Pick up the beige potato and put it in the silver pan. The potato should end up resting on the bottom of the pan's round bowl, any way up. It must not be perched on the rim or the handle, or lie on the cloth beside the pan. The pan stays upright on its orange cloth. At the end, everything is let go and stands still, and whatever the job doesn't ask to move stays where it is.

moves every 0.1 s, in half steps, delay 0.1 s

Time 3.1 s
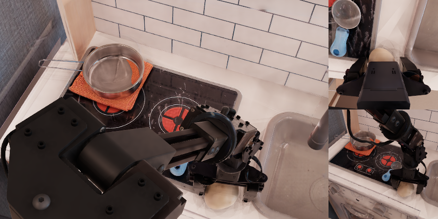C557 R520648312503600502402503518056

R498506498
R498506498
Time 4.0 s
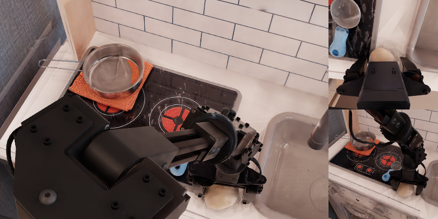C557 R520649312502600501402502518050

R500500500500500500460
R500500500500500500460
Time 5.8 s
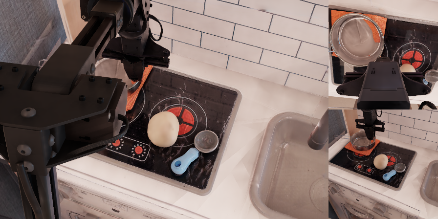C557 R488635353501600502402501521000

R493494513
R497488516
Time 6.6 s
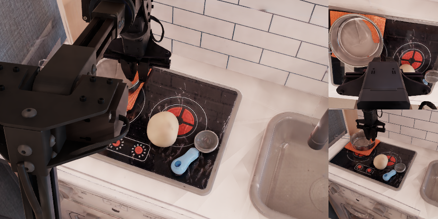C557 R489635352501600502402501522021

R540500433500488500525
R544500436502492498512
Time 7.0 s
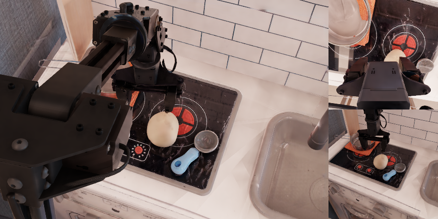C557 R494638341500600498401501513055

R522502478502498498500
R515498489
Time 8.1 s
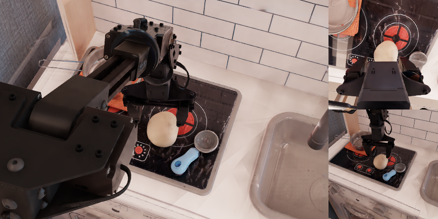C557 R497638336501600499401501511055

hold
R500510500
R500518500
R500532498
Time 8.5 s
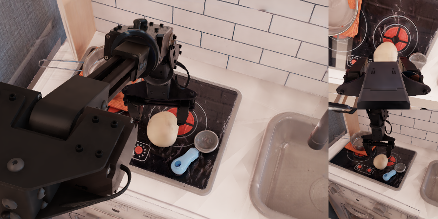C557 R497638337501600501401501511055

R500544498
R499544494
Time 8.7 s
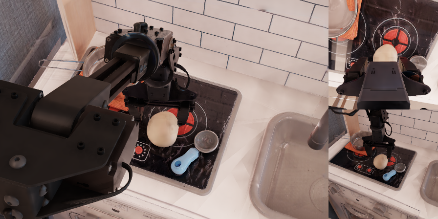C557 R498641337502600502401502511055

R497538492
R498526496
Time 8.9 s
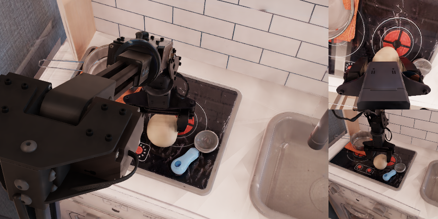C557 R498645337502600502401501511055

R498518496
R498512496
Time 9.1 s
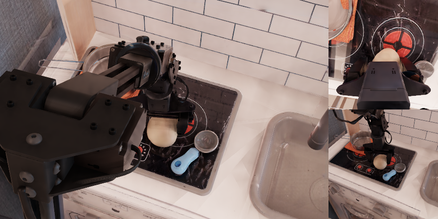C557 R497646337502600501401501511055

R500508496
R500506498
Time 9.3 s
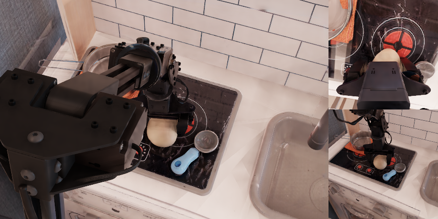C557 R498647337502600501401501511055

R498506498
R498506498
R498504498
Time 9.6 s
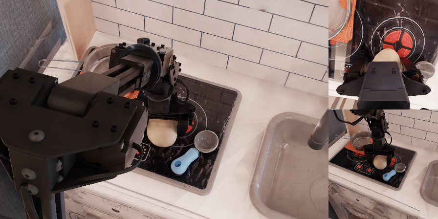C557 R498647337501600501401501511055

hold
hold
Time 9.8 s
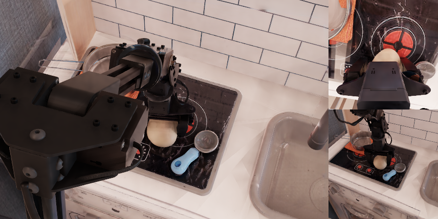C557 R498647337501600501401501511055

hold
R500502500500500500460
R500502500500500500460
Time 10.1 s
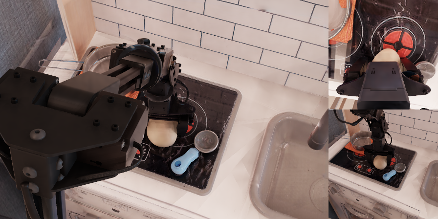C557 R498647337501600501401501511051

R500500500500500500460
R500500500500500500460
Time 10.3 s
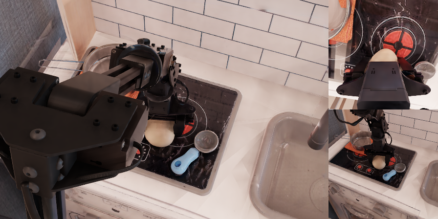C557 R498647337501600500401501511045

R500502500500500500460
R500488500
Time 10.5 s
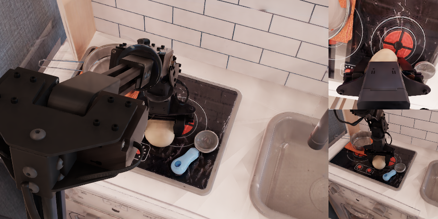C557 R498647337501600500401501511045

R498476502
R488452519
R477430534
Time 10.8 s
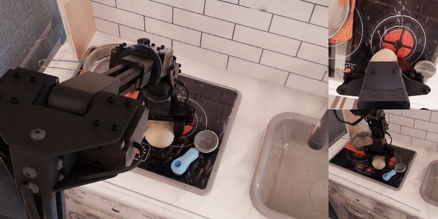C557 R497647336501600498401501511045

R460436565
R440454583504498500490
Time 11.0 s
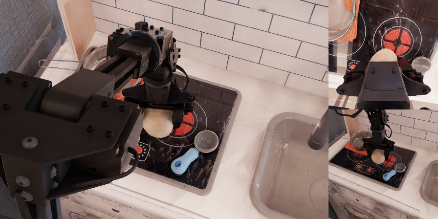C557 R496640339501600498401501514045

R432476586
R430498580
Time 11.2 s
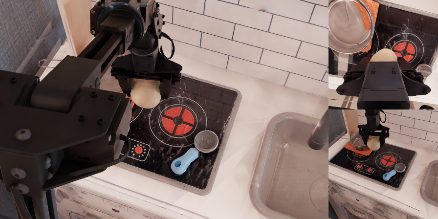C557 R491635348502600501401502514045

R440506565
R449506554
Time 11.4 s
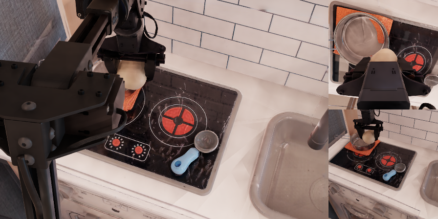C557 R486635356502600501401502513045

R463504535
R474502522
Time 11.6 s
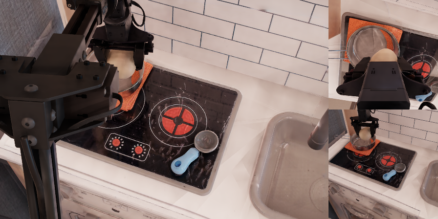C557 R483636361502600501401502512045

R481500510
R488496505
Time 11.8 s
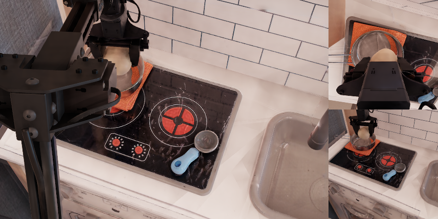C557 R481637362502600500401502512045

R488496501
R490494501
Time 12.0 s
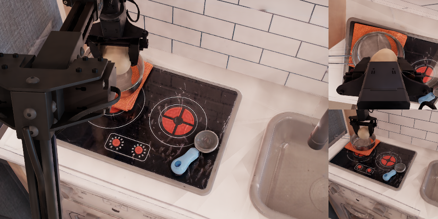C557 R481637363502600500401502512045

R490494501
R490494501
R492496501
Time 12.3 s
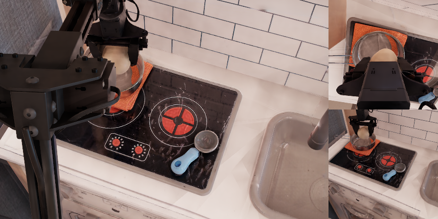C557 R481637363502600500401502512045

R494498499
R496498500
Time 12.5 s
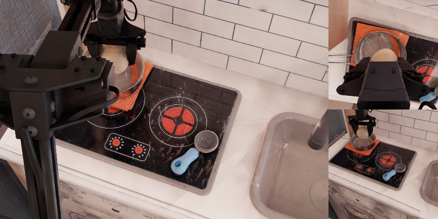C557 R480636363501600500401501512045

hold
hold
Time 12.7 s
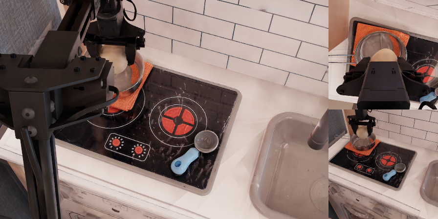C557 R480636363501600500401501512045

hold
R496510502
R494518501
R494532499
R494546499
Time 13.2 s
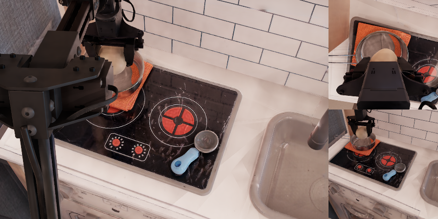C557 R479637363501600500401501512045

R498542498
R500538496
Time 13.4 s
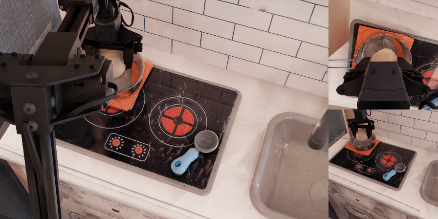C557 R479641363501600500401501512045

R500524498
R500518500
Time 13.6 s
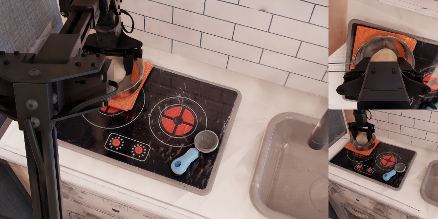C557 R479644363501600500401501512045

R500512500
R500508498
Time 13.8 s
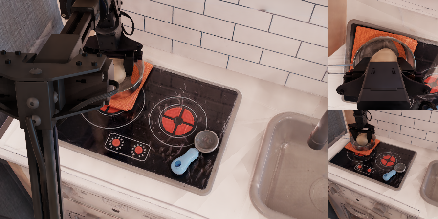C557 R479645363501600500401501512045

R500506498
R500504500
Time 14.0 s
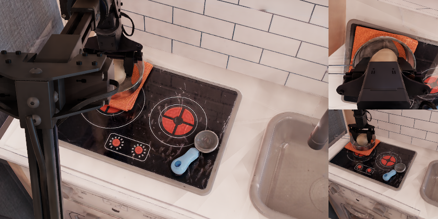C557 R479645363501600500401501512045

R500504500
R500504500
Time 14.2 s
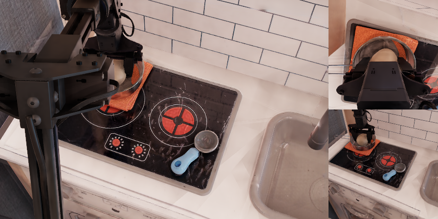C557 R479645363501600500401501512045

hold
hold
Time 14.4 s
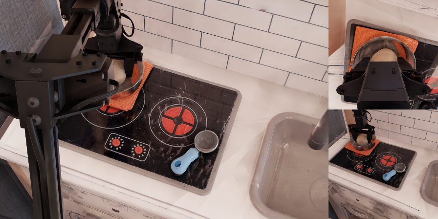C557 R479645363501600500401501512045

hold
R500502500500500502514
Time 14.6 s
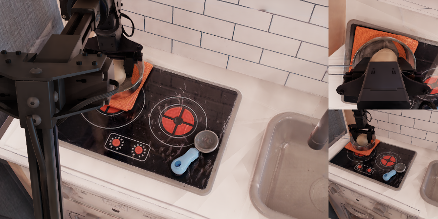C557 R479645363501600500401501512045

R500502500500500502512
R500502500500500500510
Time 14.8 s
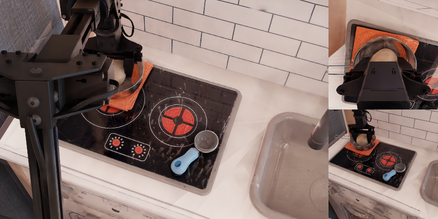C557 R478645363501600500401501512050

hold
hold
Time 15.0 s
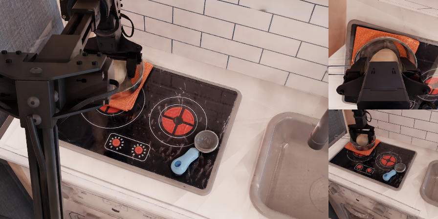C557 R478645363500600500401500512055

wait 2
R502488500
R500476500
R500446496
R501418492
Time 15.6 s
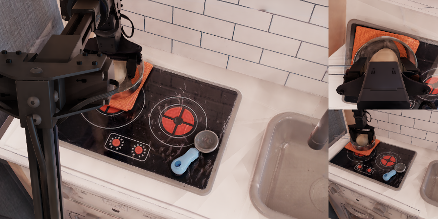C557 R478645362500600499401501512055

R500418474
R500434456
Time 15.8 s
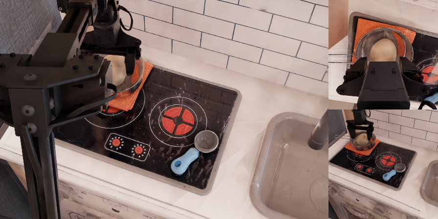C557 R478638361500600498401501512055

R500458456
R501476468
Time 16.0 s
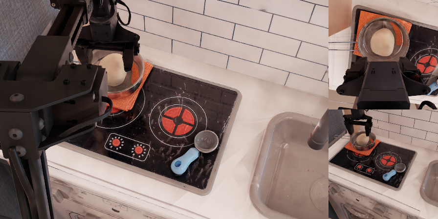C557 R478633356500600499401500512055

R501486486
R500490496
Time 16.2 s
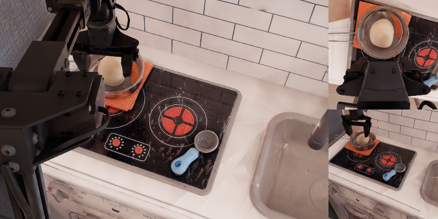C557 R478631353500600498401500512055

R502492500
R502492500
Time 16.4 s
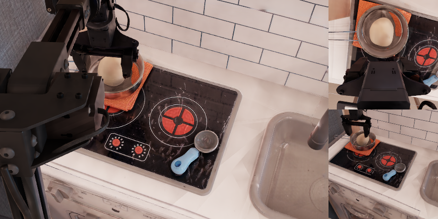C557 R478631353500600498401500512055

R502492500
R502492500
R500494500
hold
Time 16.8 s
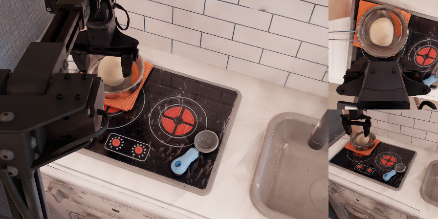C557 R478631353500600499401500512055

hold
hold
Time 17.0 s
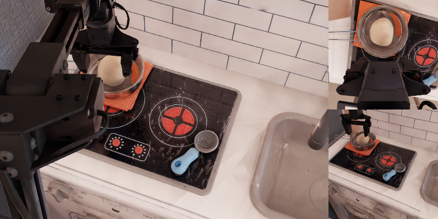C557 R478630353500600499401500512055

hold
hold
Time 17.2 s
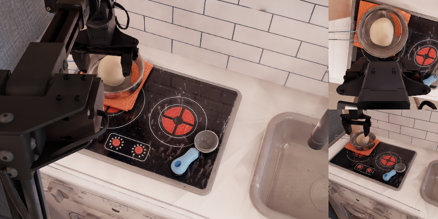C557 R478630353500600499401500512055

hold
hold
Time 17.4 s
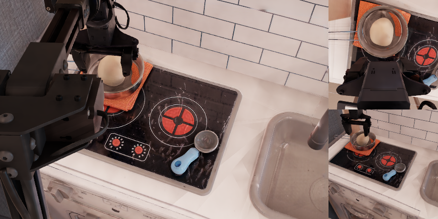C557 R478630353500600499401500512055

hold
hold
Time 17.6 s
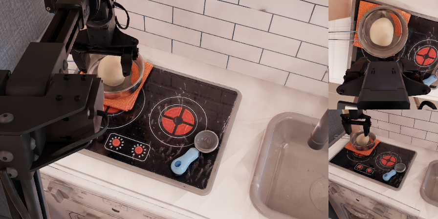C557 R478630353500600499401500512055

hold
hold
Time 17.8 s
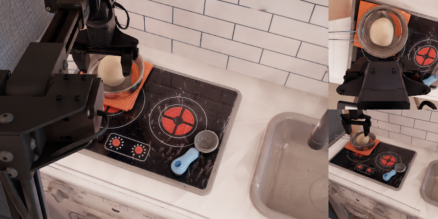C557 R478630353500600499401500512055

hold
hold
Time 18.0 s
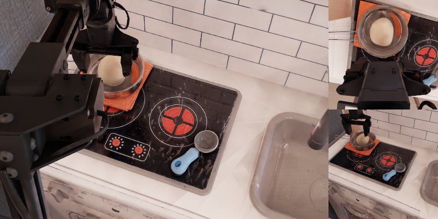C557 R478630353500600499401500512055

done
